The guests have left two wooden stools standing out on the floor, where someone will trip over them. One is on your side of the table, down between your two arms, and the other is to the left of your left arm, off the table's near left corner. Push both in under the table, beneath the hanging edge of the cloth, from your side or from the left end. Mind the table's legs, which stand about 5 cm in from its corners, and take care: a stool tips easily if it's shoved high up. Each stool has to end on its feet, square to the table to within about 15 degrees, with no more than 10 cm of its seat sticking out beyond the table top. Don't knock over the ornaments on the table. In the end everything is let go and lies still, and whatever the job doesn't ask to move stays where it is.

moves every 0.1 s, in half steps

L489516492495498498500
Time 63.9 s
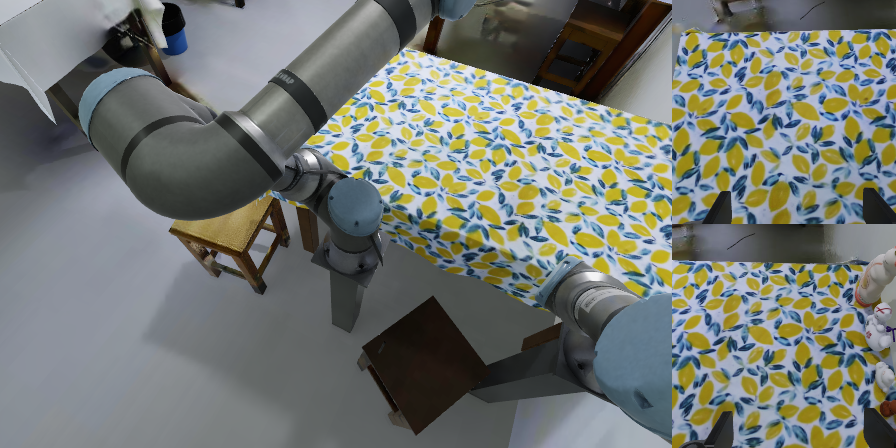C560 R674602373523587544590498457088 L543606439522588542589499454088

L481532485491494495500
L457568467479488490500
L437598453473482486500
L413630436463474483500
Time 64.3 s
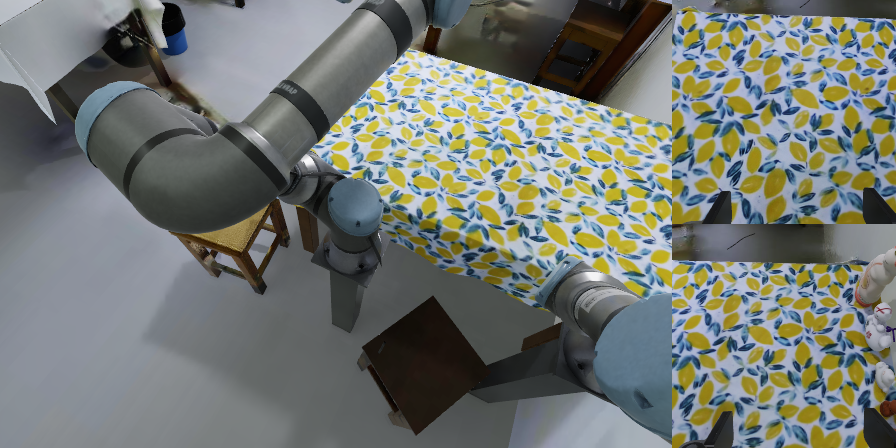C560 R674602373523587544590498457088 L538613435523590537591494458088

L396654424456468479500
L383670415451462477500
L376678411450458475500
L374684411449456474500
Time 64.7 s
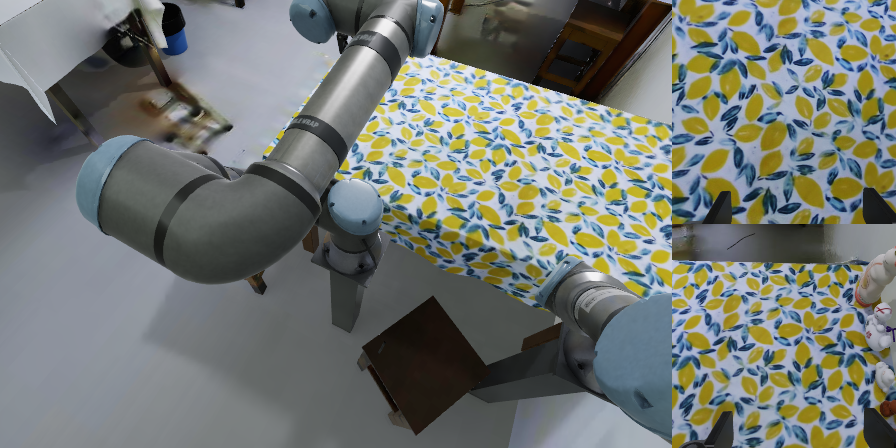C560 R674602373523587544590498457088 L525632426527594522594479475088

L371686410449452474500
L373686409450450471500
L375688408450448471500
L377688404452446470500
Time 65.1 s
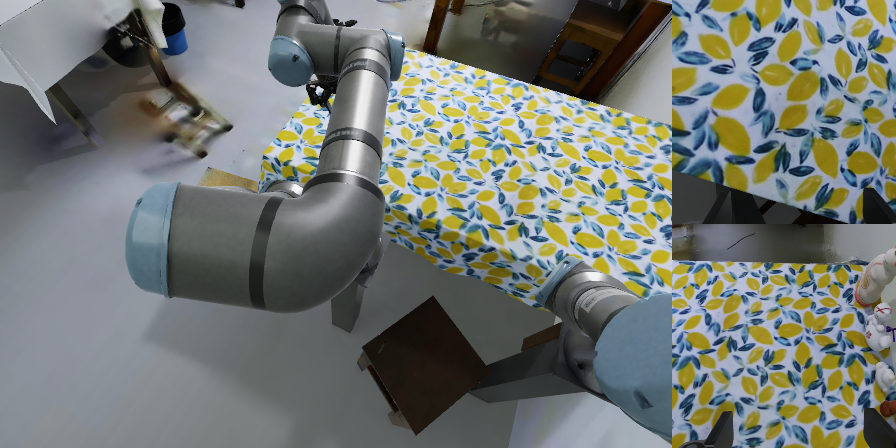C560 R674602373523587544590498457088 L509655416534594508594466500088

L379688399454444469500
L384686392456442468500
L388684386456442468500
L396680375457442467500
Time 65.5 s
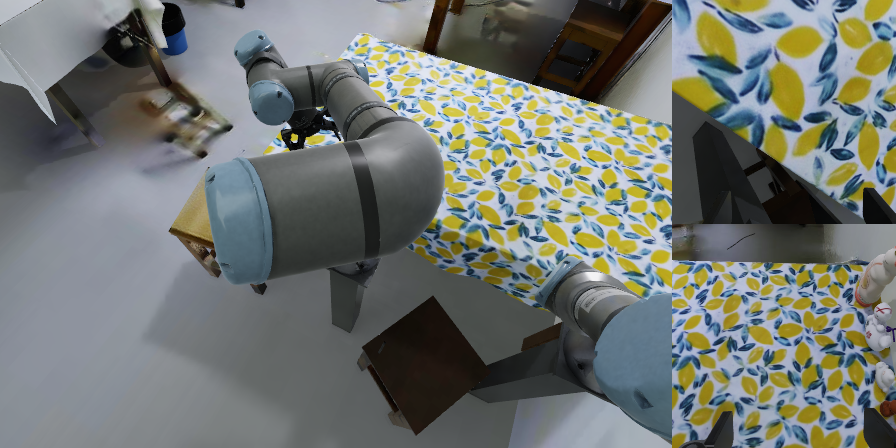C560 R674602373523587544590498457088 L494677403544590500586458529088

L403678365459440467500
L415676355462440468500
L426674345464440467500
L439672336465442466500
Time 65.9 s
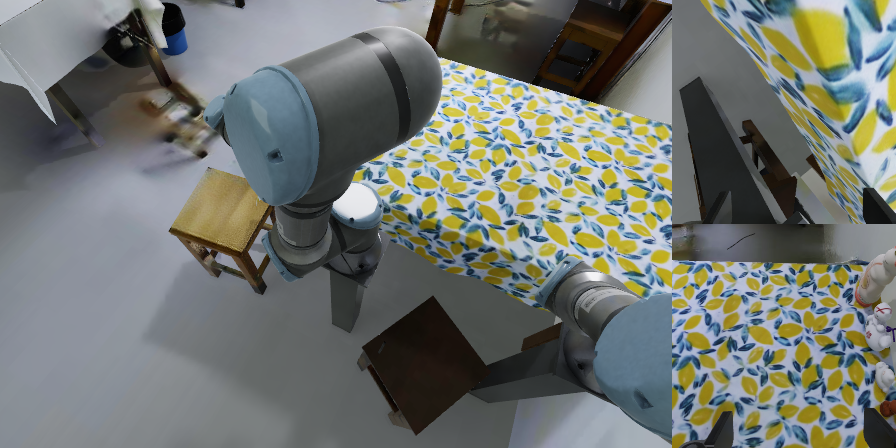C560 R674602373523587544590498457088 L483699387556583498569454556088

L450670331466442468500
L463668324469444468494
L473666322469444468494
L485668320472446469491
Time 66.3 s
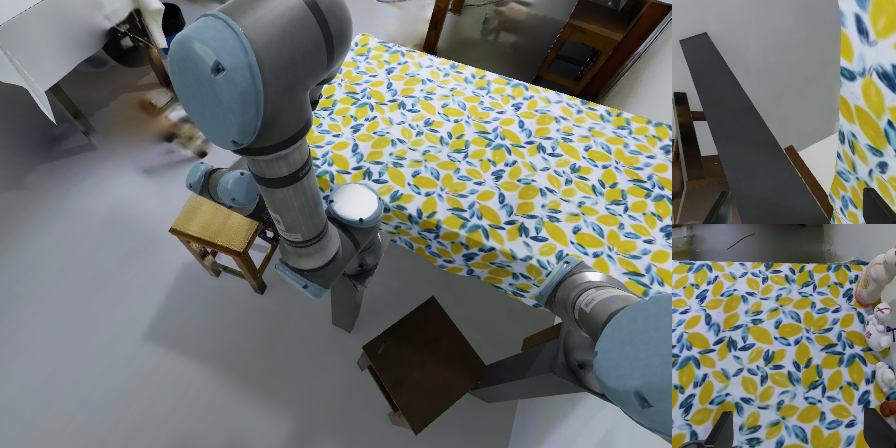C560 R674602373523587544590498457088 L477719367567574501547456576086

L495668322472448471490
L505672324476450474491
L515674326478452477493
L524678330480454478491
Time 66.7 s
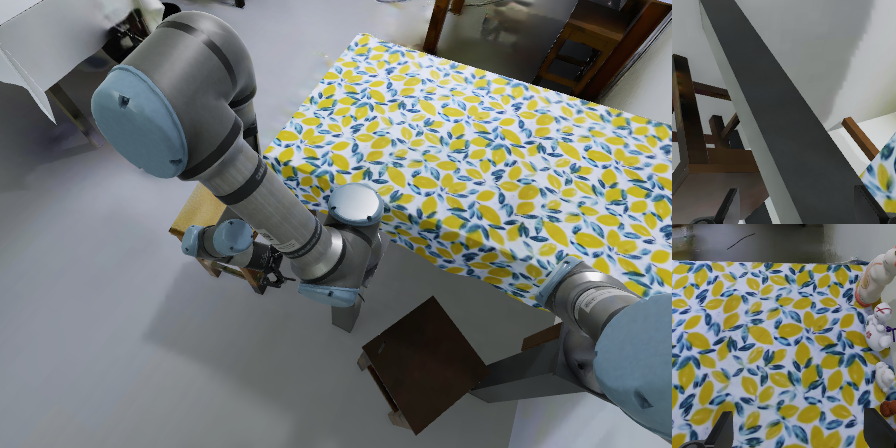C560 R674602373523587544590498457088 L476736348573568508527460587078

L532680333482456482492
L540682336483456484491
L548684338482458486492
L555686344483458488491
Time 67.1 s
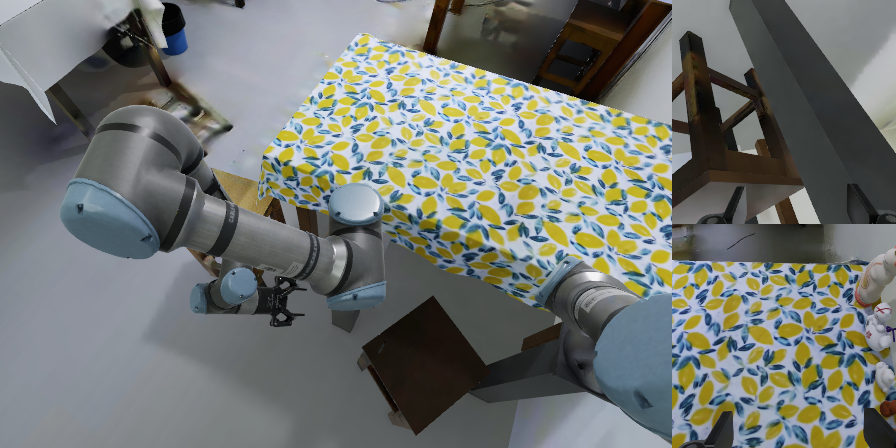C560 R674602373523587544590498457088 L480760326576563518505467594069

L561688347482460491492
L569688350483460493491
L573688353484462495492
L581686356482462495491
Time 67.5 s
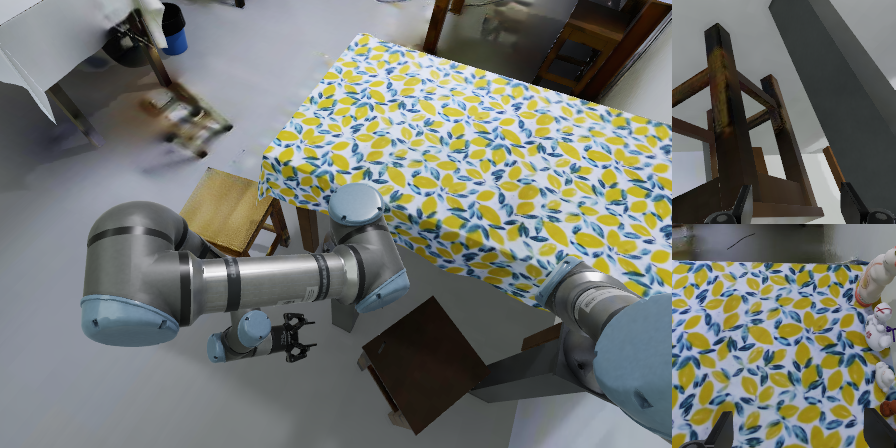C560 R674602373523587544590498457088 L487783308574562526488473596061

L585684356482462495492
L590682358480460496491
L595680358479460497492
L602674354477460498494
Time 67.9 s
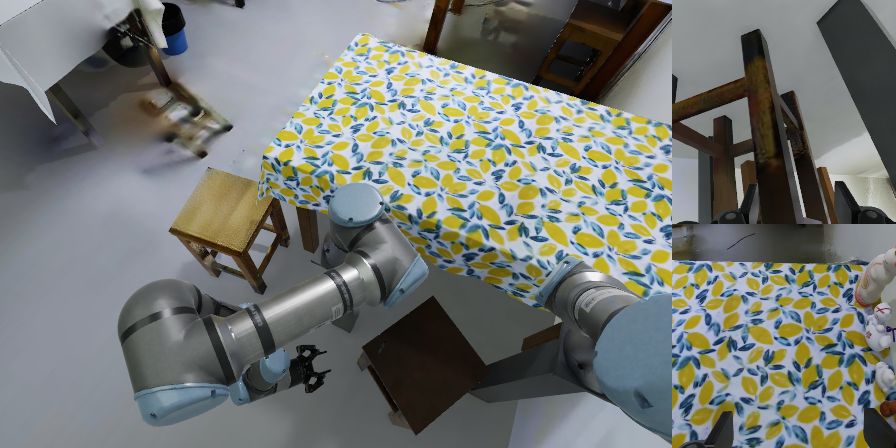C560 R674602373523587544590498457088 L497805290570563533473481594054

L607670354477460498495
L615664352475460499500
L621658351475460499500
L623644360477462498500
